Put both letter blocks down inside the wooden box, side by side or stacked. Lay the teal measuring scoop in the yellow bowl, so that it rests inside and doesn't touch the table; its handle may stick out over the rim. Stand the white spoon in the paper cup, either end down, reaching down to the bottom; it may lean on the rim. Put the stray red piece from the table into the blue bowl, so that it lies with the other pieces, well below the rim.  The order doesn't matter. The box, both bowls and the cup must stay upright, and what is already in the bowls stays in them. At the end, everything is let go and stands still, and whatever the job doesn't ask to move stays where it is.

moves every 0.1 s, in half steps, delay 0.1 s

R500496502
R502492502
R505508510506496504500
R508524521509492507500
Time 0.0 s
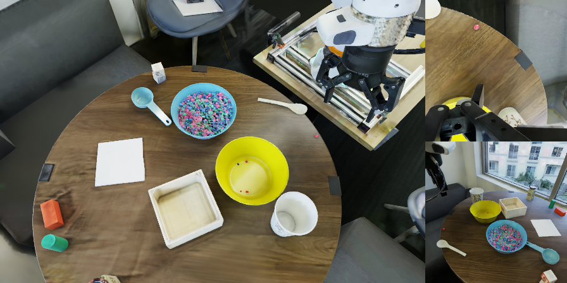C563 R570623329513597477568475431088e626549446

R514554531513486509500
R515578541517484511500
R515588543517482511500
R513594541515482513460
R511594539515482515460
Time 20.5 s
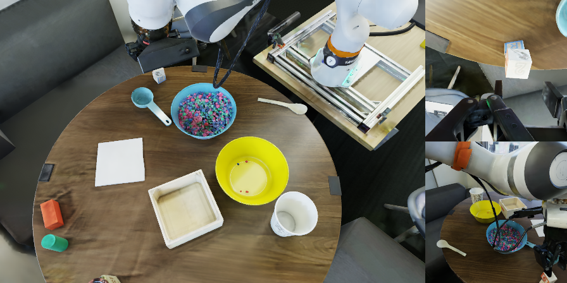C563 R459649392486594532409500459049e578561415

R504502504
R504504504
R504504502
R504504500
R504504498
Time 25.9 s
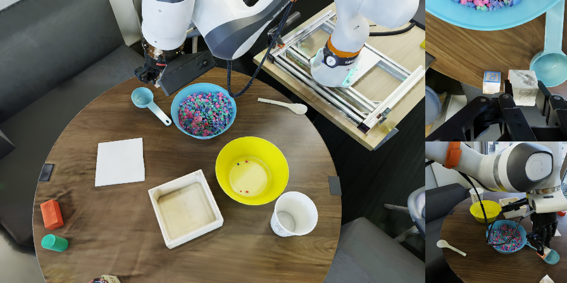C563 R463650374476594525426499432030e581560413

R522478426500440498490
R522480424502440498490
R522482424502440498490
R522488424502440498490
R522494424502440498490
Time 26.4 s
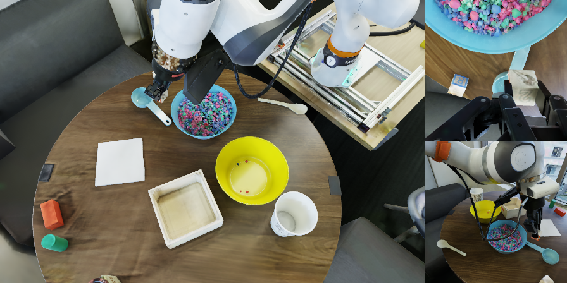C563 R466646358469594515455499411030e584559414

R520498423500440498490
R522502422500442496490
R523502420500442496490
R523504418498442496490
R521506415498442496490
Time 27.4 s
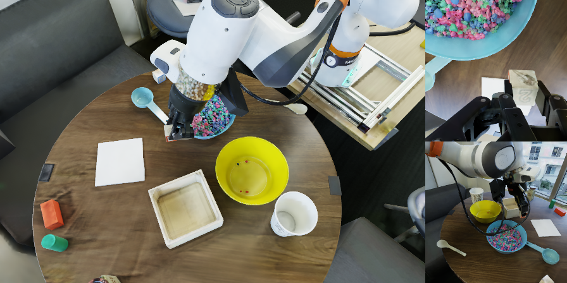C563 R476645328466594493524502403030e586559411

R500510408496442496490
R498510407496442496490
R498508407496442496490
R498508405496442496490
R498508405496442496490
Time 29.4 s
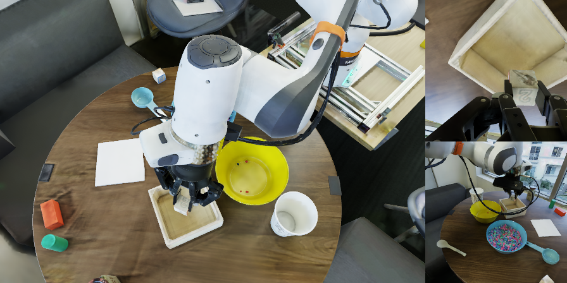C563 R484648288483594470592504460030e572574398

R492506495497494492490
R494504498497496492490
R494504498497496492490
R494504498499496492490
R492504497498496494490
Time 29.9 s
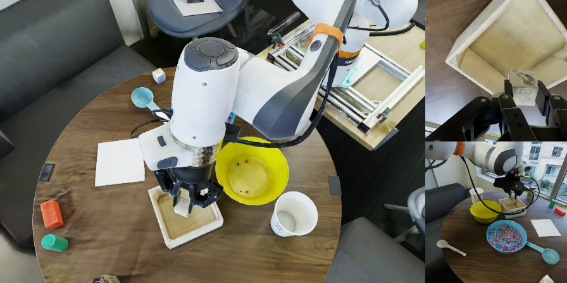C563 R484649287485594469592503462030e571575398

R494504498
R496504496
hold
hold
hold
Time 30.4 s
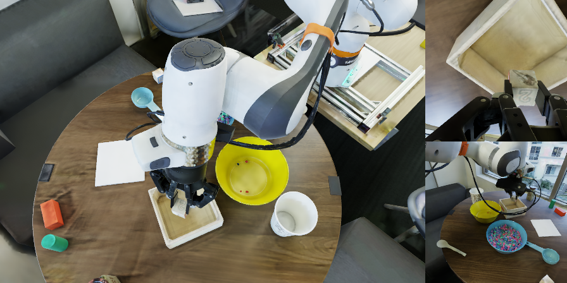C563 R483649287488594468593500463030e570577397

R502498502
R502498504
R502498504
R502500504
R502500504
R502500504
R502500504
R502500504
R502500504
R502500504
R502500504
R502500504
R502500504
R502504502
R500510500
R498516498
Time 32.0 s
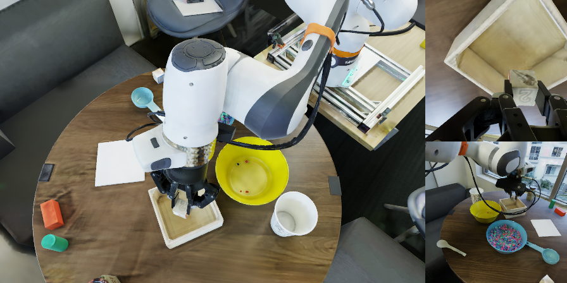C563 R484650287488594469593500463030e570577397

R496520496
R495520494
R493520491
R491522489
R491524487
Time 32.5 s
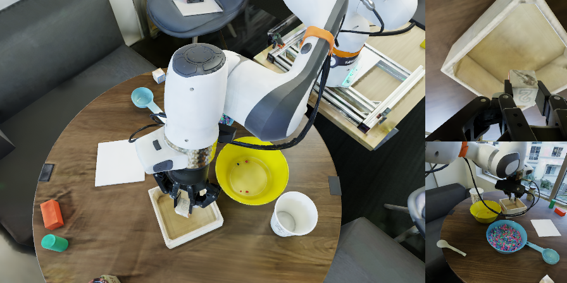C563 R485652288489595470593499463030e570577397

R489526487
R489526485
R489526485
R487528485
R487528485
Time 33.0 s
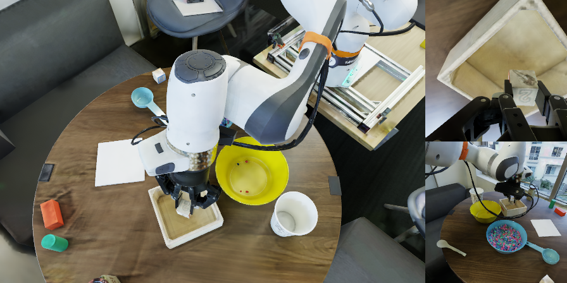C563 R485655288489595470593499463030e570577397

R487528485
R487528485
R487528483
R487528483
R487528483
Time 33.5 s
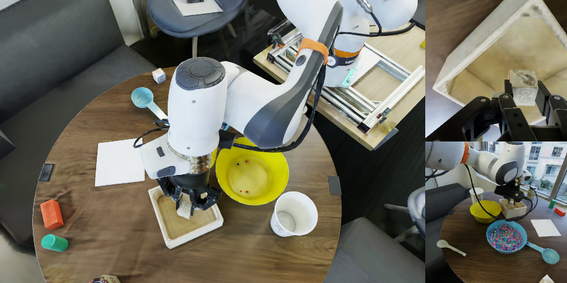C563 R485659288489595470593499463030e569578397

R487528483
R487526485
R487526485
R487528485
R487528485
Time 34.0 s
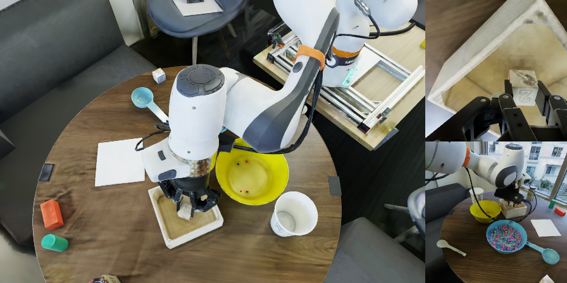C563 R485663288489595470593499463030e569578397

R487528483
R487528483
R487528483
R487528483
R489530485
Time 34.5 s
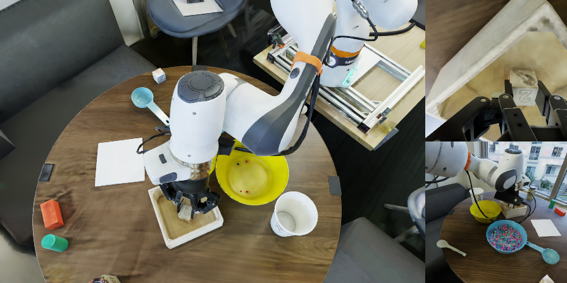C563 R485666288489595470593499463030e568579396

R489536485
R500500500500500500490
hold
hold
hold
R500500500500500500514
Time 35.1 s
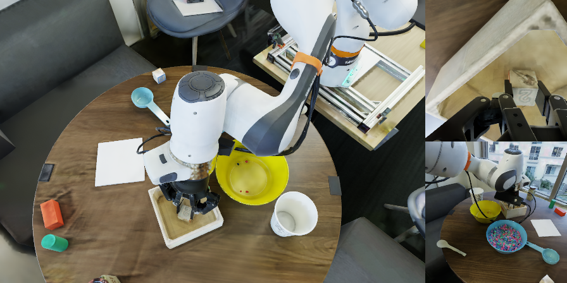C563 R485666288488594469593499463030e568579396

R500498500500500500513
R500498500500500500513
R500498500500500500507
hold
hold
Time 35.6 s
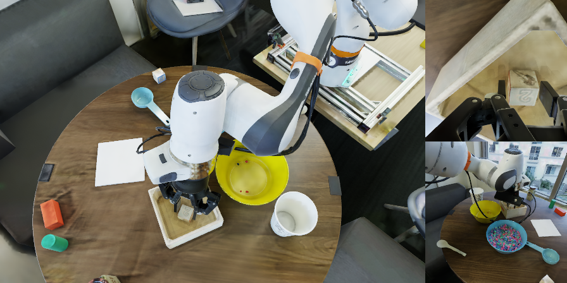C563 R485666288488594469593499463043e568579396

hold
R500488498
R500476498
R500444502
R498416504500504500500
R492412521500516500500
R487420539498528500500
R481450563498540500507
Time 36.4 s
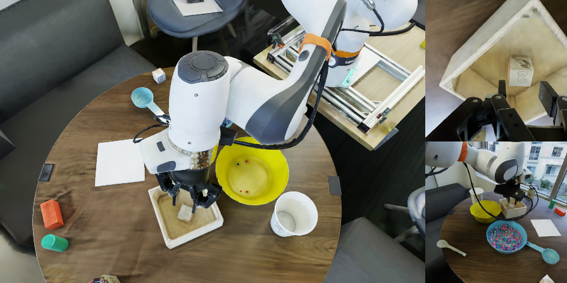C563 R484655290487595470592500460042e571575398

R482478579498548498507
R483496591500554498506
R485502591498556500500
R485502589498558502500
R485500589498558504500
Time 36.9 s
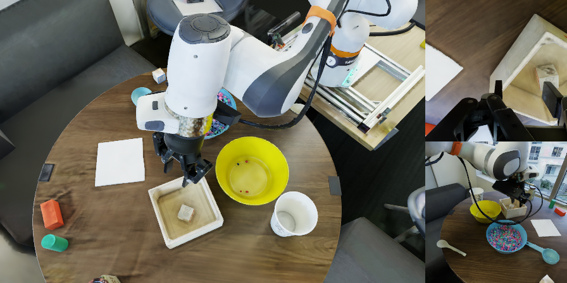C563 R479650305481595476576499435050e576568404

R485498589500558506500
R483498589500556506500
R483498587499556508500
R481498585499556508500
R481498585499554508500
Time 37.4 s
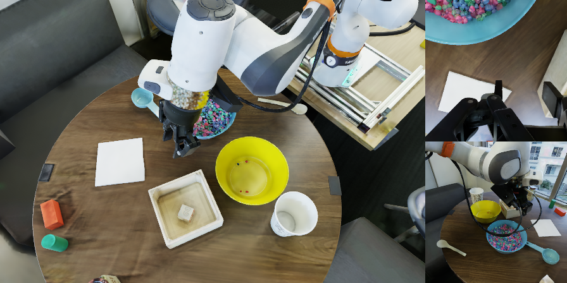C563 R475650324474595485548499412050e581562409

R481496581499554508500
R481496581499554508500
R480496579500554506500
R482498579500554506500
R482498579502554506500
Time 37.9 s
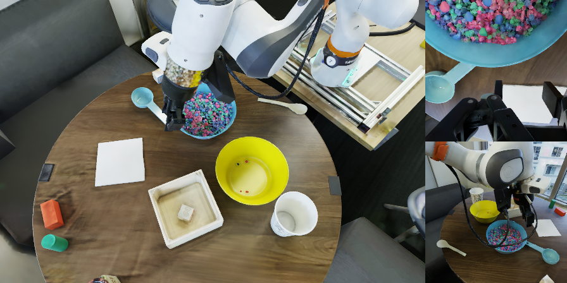C563 R471649342469595495514499401050e585559414

R481502581504554504500
R481502581504554504500
R481504581504554504500
R479506581504554504500
R480508579503554506500
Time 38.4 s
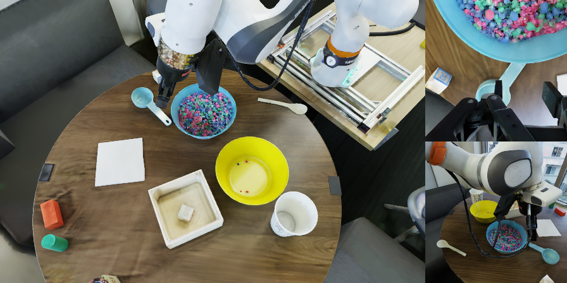C563 R467650360470595507479500402050e586557416

R478508578503552506500
R478508578503552506500
R478506578504552504500
R476506574504552504500
R475506566504546504500
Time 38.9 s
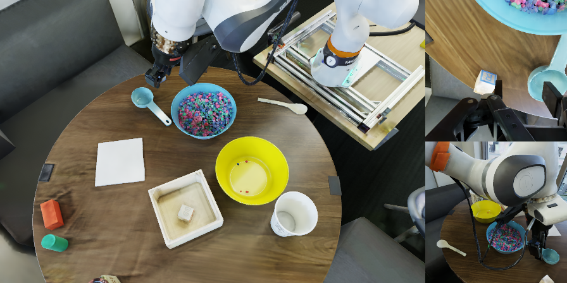C563 R464652378474595517447500415050e585557418

R474504550505538506500
R473506538505532506500
R472510528505526506500
R470512522506522504500
R471512516506518504500
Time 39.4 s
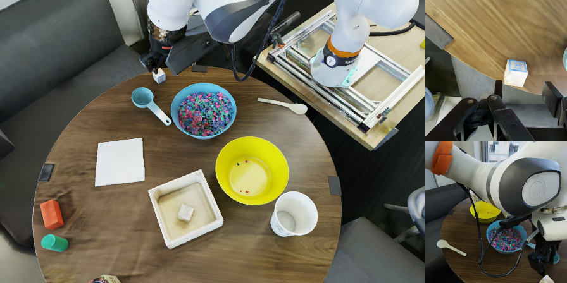C563 R464653389478595522428500430050e584557419

R469510512506514504500
R470506504506510504500
R470508500506508504500
R470510498506508504500
R470514496506506504500
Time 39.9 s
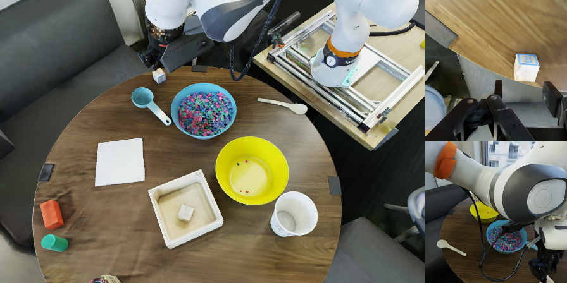C563 R463655394480595524423500436050e583558419

R470512494506506504500
R471508492506504504500
R471504490506502504500
R473502488506500504500
R473500486506500504500
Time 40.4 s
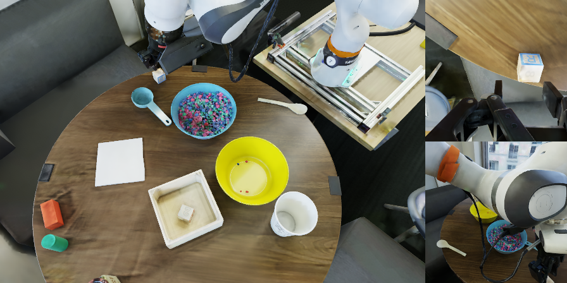C563 R463657395481595525421501439050e582558418

R475500488506500504500
R483502491
R491502493
hold
hold
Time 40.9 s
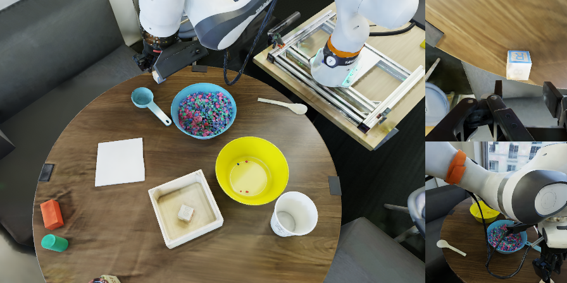C563 R459657393479594528421501439050e580560416

R504496502
R506498502
R506498500
R506498500
R506498500
R506498500
R506498500
R506498500
R506498500
R506500500
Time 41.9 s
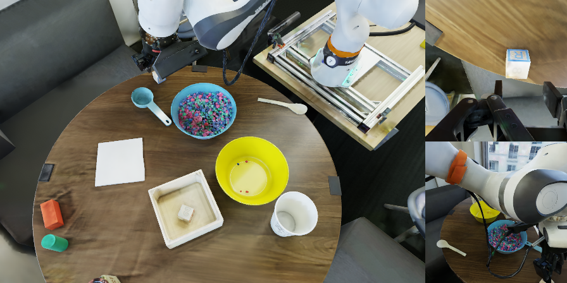C563 R459657393479594528421501439050e580560416

R506502500
R504502500
hold
hold
hold
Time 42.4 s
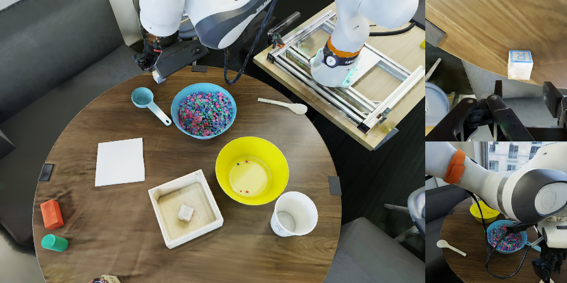C563 R460657393480594528421501439050e580560417

hold
R498514500498498500500
R496526500498496500500
R496538498
R492540497
R490540497
R486532497
R484530497
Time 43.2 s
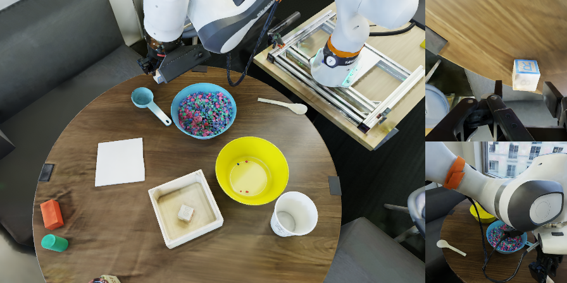C563 R461662394480594527422501438050e580560417

R482528497
R482528497
R482530499
R482528499
R482522499
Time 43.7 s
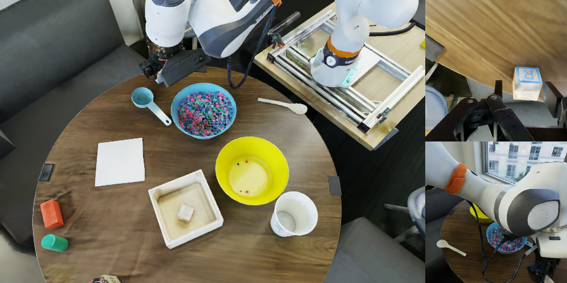C563 R461665393480594527422502437050e579561416

R482516499
R482512499
R484510497
R486510499
R488506497
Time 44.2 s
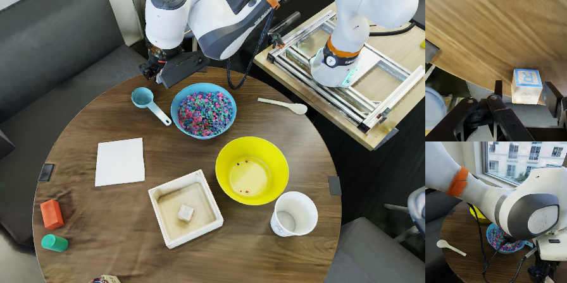C563 R460667393479594527422501437050e578561416

R492504497
R494500496
R496498496
R498496496
hold
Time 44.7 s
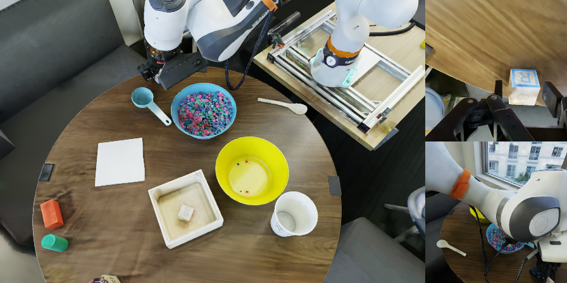C563 R459668393479594527422500437050e577562415

hold
hold
R504502500
hold
hold
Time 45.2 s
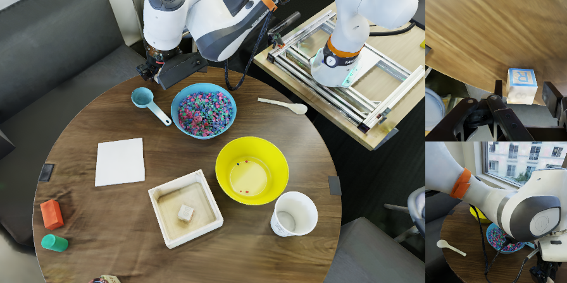C563 R459668393479594526422500437050e577562415

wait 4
R502498500502500500460
R502498500502500500460
R502496500502500500460
R502496500502500500462
R500496500500500500471
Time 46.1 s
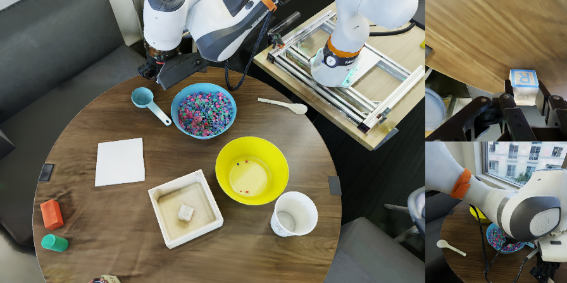C563 R459668393479594527422500438029e577562415

R500498500500500500471
R500498500500500500471
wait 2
R500488498500498500490
R502478496
R506460478500486500490
R511444463500476500490
R519434439500462500490
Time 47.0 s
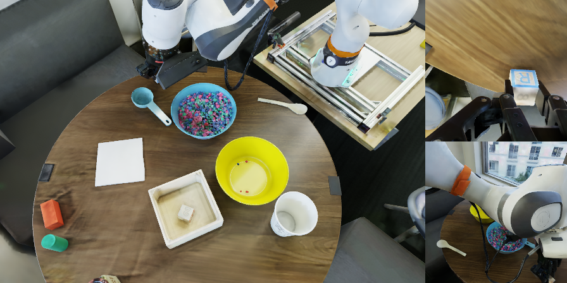C563 R459665391479594526423500436029e578562415

R524432424502452500490
R529436420502446500490
R529444420502444500490
R522462448504456500490
R520468449504456500490
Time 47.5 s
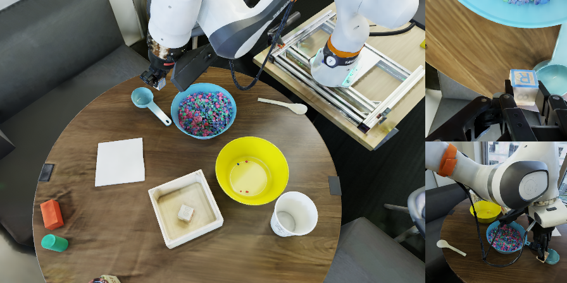C563 R462654375472594519443499418029e583559416

R519470445504454500490
R514476457502462500490
R515474445500458502490
R513472435500452502490
R510478447498460502490
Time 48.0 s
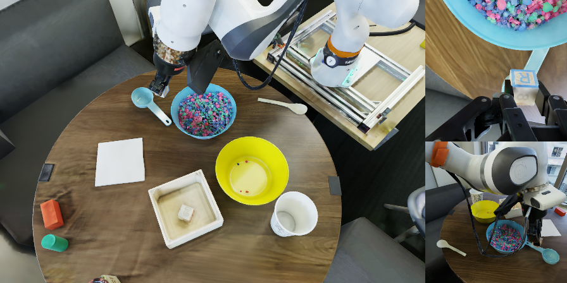C563 R466649365469594514463501407029e585558416

R513482437498458502490
R514486427496452502490
R515492415496446502490
R518496407496442502490
R518498405498442502490
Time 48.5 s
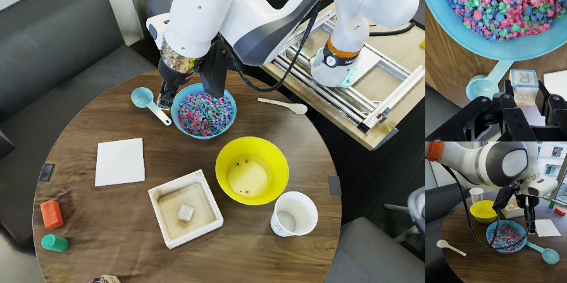C563 R470646352467594505490502401029e587557415

R516500405498440502490
R512504403498440502490
R508506400498440502490
R504508400496442502490
R502508400496442502490
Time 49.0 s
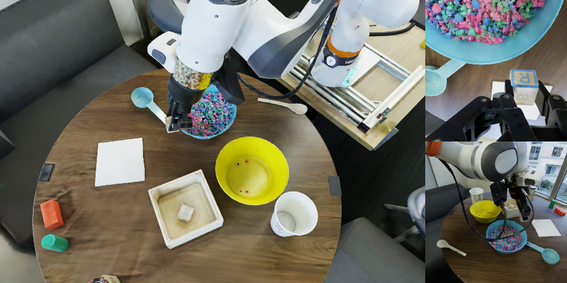C563 R476646334468595493525501403029e586558413

R502508402496442502490
R500508402496442504490
R498506402496442504490
R498506402496442504490
R498506402496442504490
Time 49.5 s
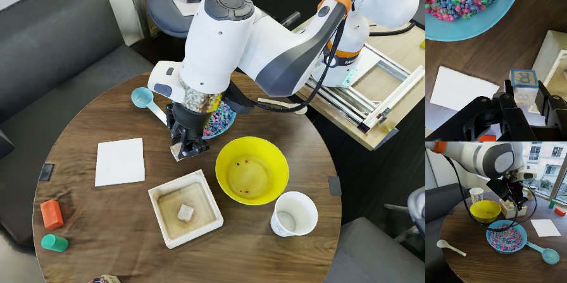C563 R481646316473595482557501418029e583562408

R498508402496442502490
R498508407498444502490
R497508415498448500490
R494506431498458500490
R491508443498464500490
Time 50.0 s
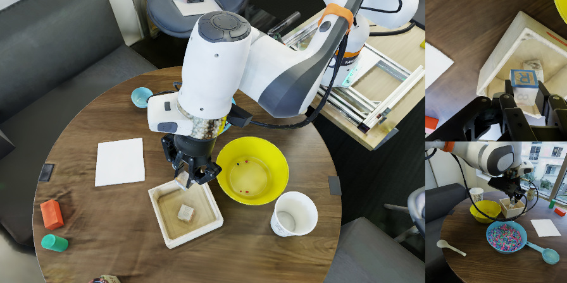C563 R484646299480594474581501441029e578567403

R490508455498470500490
R489510461496474500490
R488510469496478500490
R490510473496482500490
R490508481498486500490
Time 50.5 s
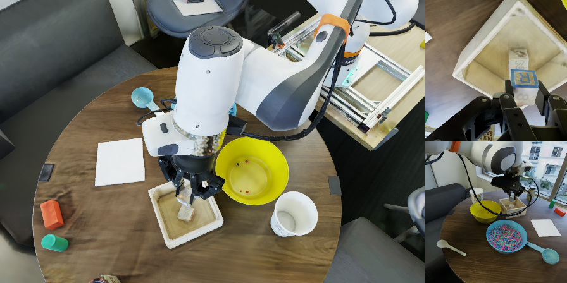C563 R486647291484594471589501455029e575571399

R489510483498486500490
R489512485498488500490
R489516485498488500490
R489514489498490498490
R489510493498492500490
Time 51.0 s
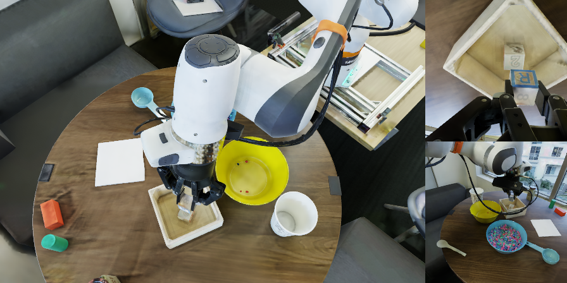C563 R486649288486594470592501460029e573574398

R486506497496494500490
R488504499
R488504501
R488504501
R488506501
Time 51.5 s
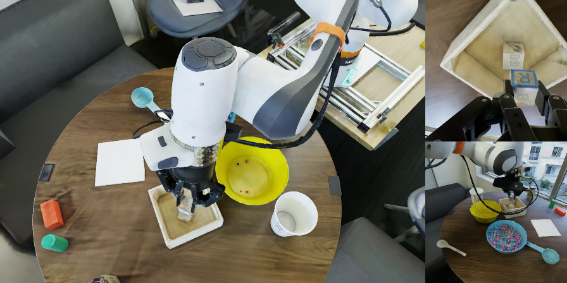C563 R486649287487594470592500462029e572575397

R490504499
R494502498
R498500496
R500500494
hold
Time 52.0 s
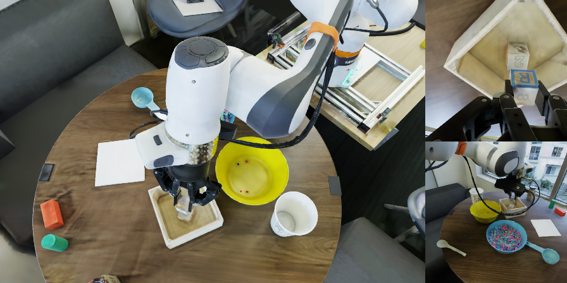C563 R484650288488594469593500463029e571575397

hold
hold
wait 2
R500512502
R500524502
R502532502
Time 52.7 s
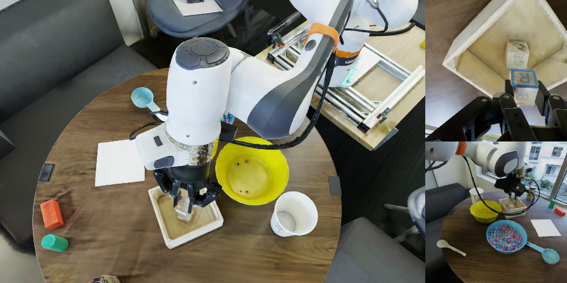C563 R484650287487594468593500463029e571575397

R502536504
R502532504
R503522506
R503518506
R503516506
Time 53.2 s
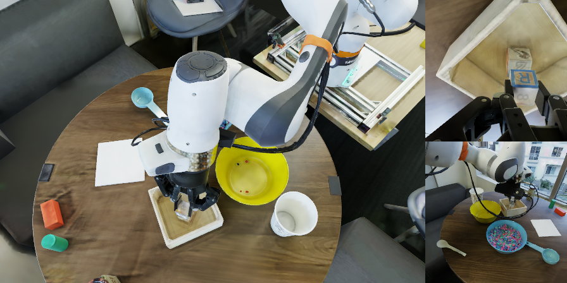C563 R484656287488594468593500463029e570577396

R503518506
R502520506
R502514506
R501510508
R501504508
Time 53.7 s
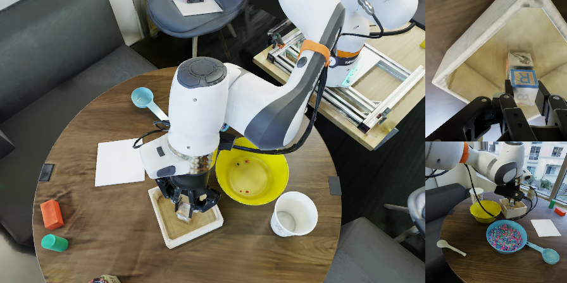C563 R484658286488594468593499463029e570577396

R501502508
R501502508
R501502508
R501500508
R501500508
R501498508
R503498508
R503498506
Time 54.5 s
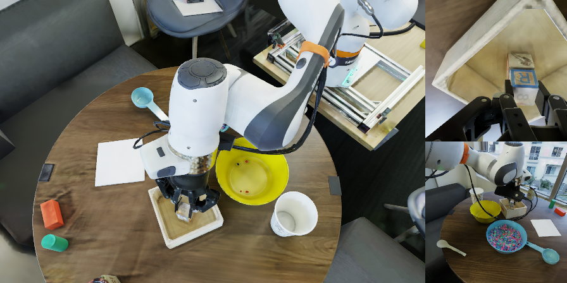C563 R484659287487594468593500463029e570577396

R504498504
R504498502
hold
hold
hold
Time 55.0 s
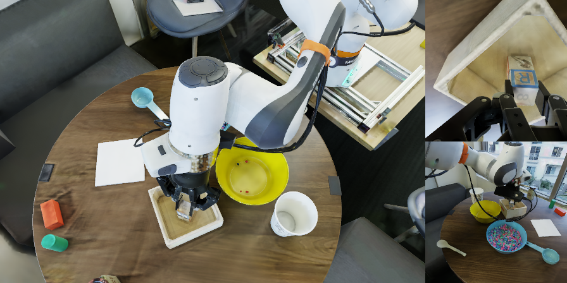C563 R485659288487594468593500463029e570577397

hold
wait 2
R498498498500500500514
R498498498500502500514
R498498500500502500514
R498498498500502500508
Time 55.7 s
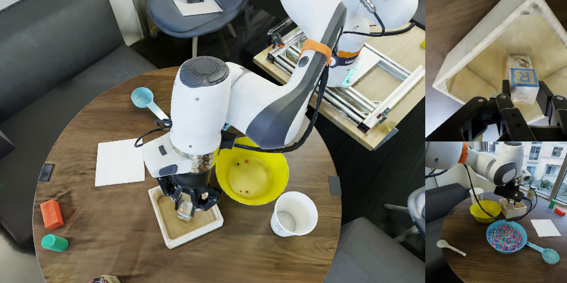C563 R485659288487594468593500463039e571576397

hold
hold
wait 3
R498488500
R498478500
R495462512502508498500
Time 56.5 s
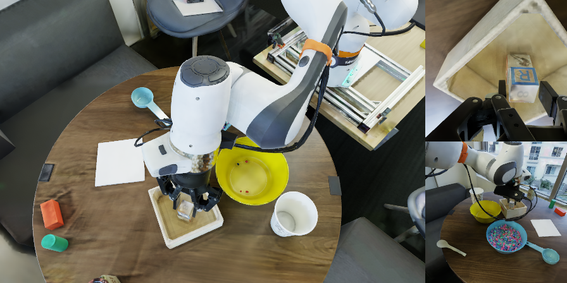C563 R485658287487594468593500462042e571576397

R494450524502514494500
R490458545505528490500
R487468561505538488500
R484484571505546486500
R488496577505550484500
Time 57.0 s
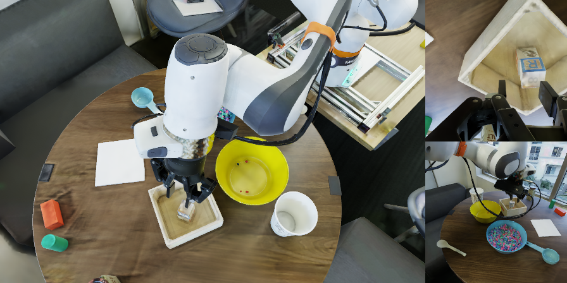C563 R481650292484594470586498449042e572574398

R491504582505552484500
R495506582505554484500
R497506582505554482500
R499506582503554482500
R499506580503552482500
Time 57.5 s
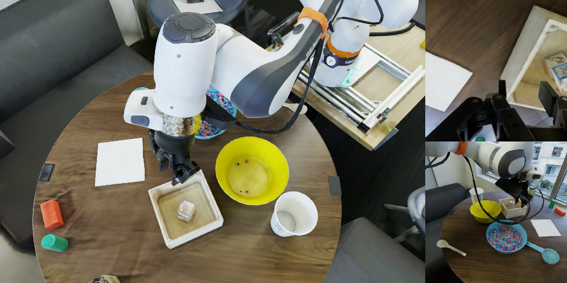C563 R475649306483596478563493423042e574571401

R499506580503552484500
R500506578503552482500
R500506576503552482500
R500506576503554482500
R498506576503554482500
